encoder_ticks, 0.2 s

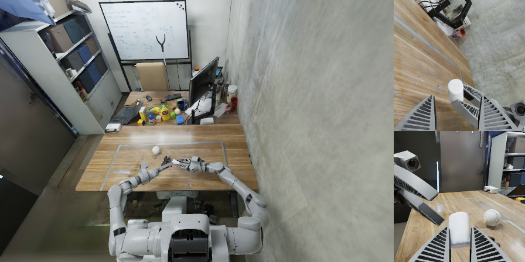R joints -16 -35 -54 -83 40 -2 35, 574 142 161, 29 93 -21, 95 -30 0, 31. L joints 53 29 -26 -101 -89 74 -5, 540 201 186, 63 -72 -30, -17 -50 85, 71. Camera -113 -42 1262, 68 2 -73, 0 -100 -3
1861,1655,1436,1102,2502,2026,2447,31,2656,2377,1757,898,1031,2893,1994,71

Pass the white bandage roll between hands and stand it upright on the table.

1861,1655,1436,1102,2502,2026,2447,20,2656,2416,1834,912,1005,2806,2001,64
